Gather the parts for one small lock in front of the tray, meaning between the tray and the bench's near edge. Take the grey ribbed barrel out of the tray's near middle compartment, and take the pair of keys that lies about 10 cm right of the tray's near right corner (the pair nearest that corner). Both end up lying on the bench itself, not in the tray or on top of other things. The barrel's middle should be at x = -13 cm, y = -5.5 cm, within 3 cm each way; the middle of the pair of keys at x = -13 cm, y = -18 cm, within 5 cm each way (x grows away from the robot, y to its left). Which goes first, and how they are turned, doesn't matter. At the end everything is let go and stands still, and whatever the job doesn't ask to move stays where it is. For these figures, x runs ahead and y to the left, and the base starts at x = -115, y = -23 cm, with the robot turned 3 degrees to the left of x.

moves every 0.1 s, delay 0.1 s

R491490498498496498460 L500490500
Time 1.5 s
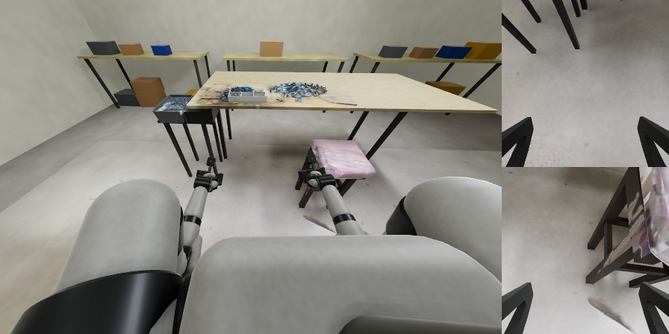C545 R584652388512563576598479502089e575603269 L443656385488566574598520498089e454603268

R481479496495493496460 L502477503
R469464495493488494460 L501464504
R464458494492486494475 L500458503
R465451496492485493491 L500455503
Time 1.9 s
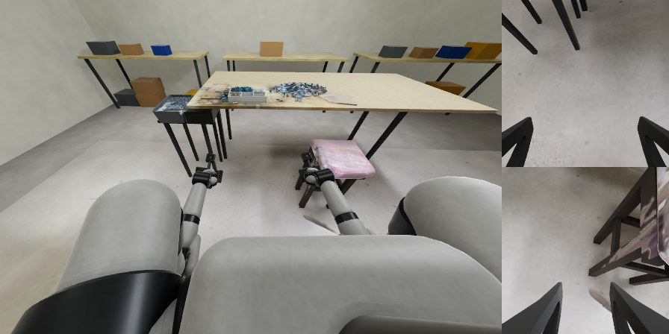C545 R575645385507570571596475515036e579601269 L444648384488567573598520498089e453603267

R465452496492485492500 L501456503
R464453495492485492500 L501454504
R464452495492485493500 L501453504e498496507
R465451495492485493500 L501454504e499495509
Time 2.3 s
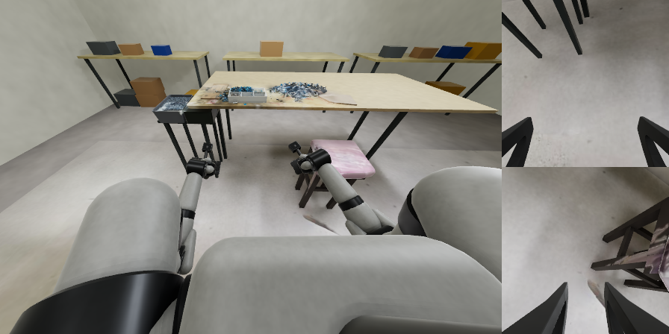C545 R559629381500578562587470538030e586593277 L443631384488567573598520498089e450601268

R465450495492485492500 L501454504
R464450495492485492500 L502453504
R464449495492486493500 L503452504
R465450495492486493500 L504453504
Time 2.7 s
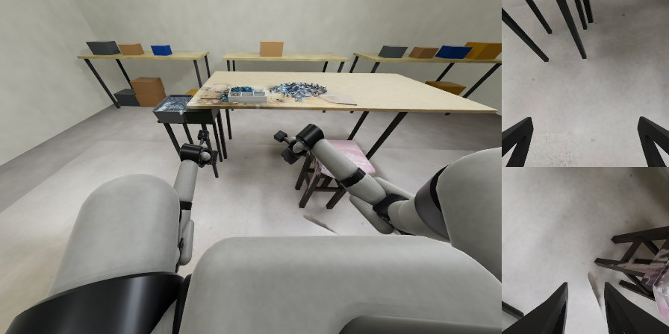C545 R542612377494586550573470561030e588576290 L443615384486567573598521499089e449599272

R470450497493487491500 L504454504
R470449497494487491500 L503453504
R467448498494486491500 L504453503
R461449494492485492500 L503453503
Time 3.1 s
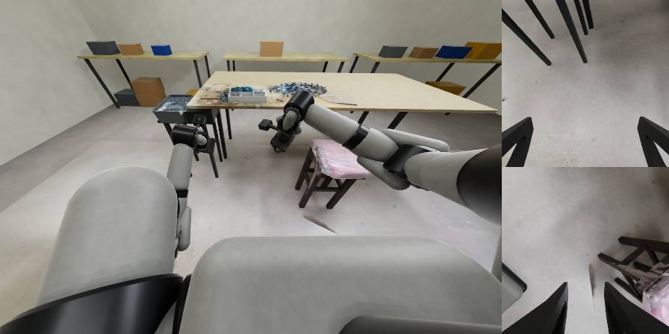C545 R529596373495593536556472578030e585548303 L443598385487567573598521499089e447594279

R461447495493486493500 L503453503
R459446495494485493500e454412495 L503453503
R459448494494484493500e448416489 L500452503
R459446494493485493500 L497454502
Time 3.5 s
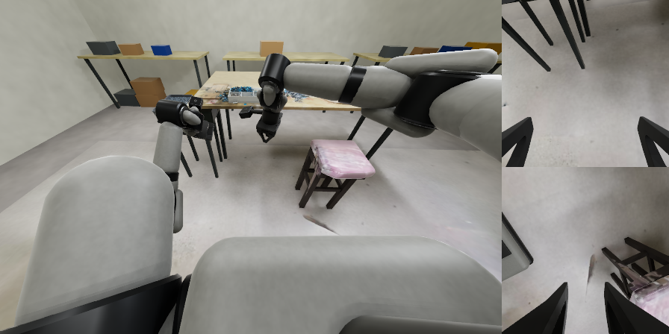C545 R514580369499598522537480591030e570518305 L444581385489566574598519498089e443585285

R459445493493485492500 L499452502
R474462495497491495500 L500466501
R488480498500496498500 L500481501
R502494500e499495498 L500492500e498496501
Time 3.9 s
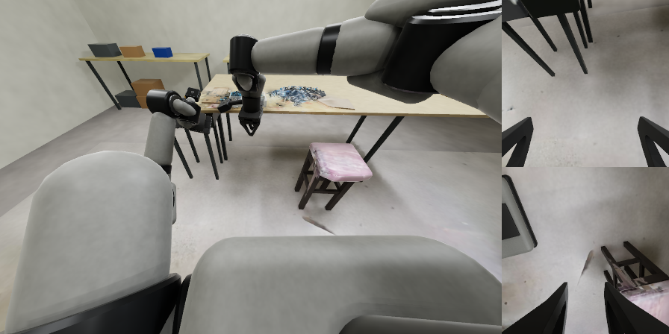C545 R501573367502599515520485597030e554506302 L444576385489565575598520497089e440582287

R502498500e500501497 L500498500e497502501
Re499502496 L500499501e497505502
Re499502496 L501498501e497505502
Re499502496 L501498501e497505502
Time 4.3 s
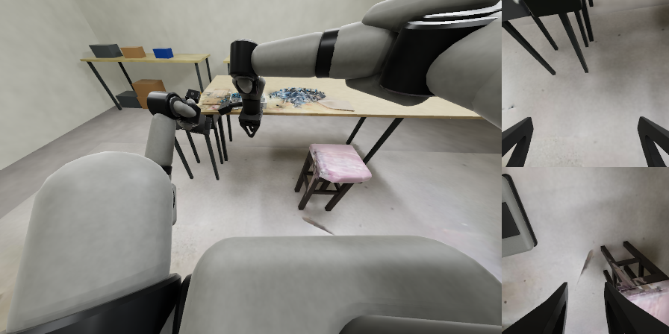C545 R501574367503599514520485597030e554506302 L443577385488566574598520498089e440582286

Re499503496 L501498501e497505502
Re499503496 L500498501e496505502
Re499503496 Le496505502
Re499503496 Le496505502
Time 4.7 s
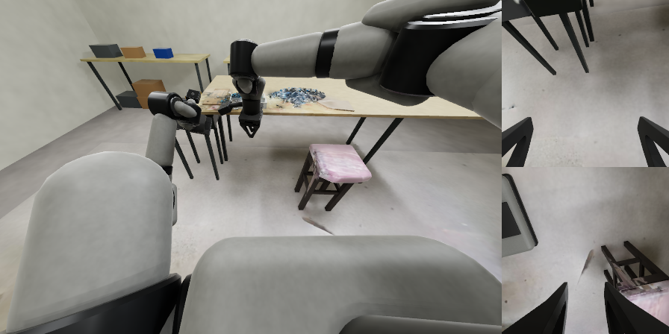C545 R501575367503599514520486597030e554506303 L443577385488566574598520498089e440582287

B505500500
B510501500
B515501500
B518501500
B519502500
B519502500
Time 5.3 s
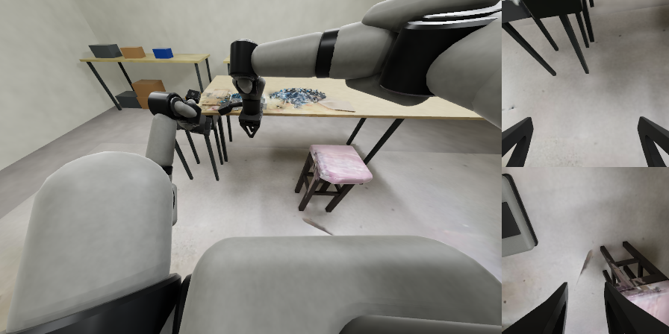C545 R501575367503599514520486597030e554506302 L443578385488566574598520498089e440582287

B519502500
B519502500
B519502500
B519502500
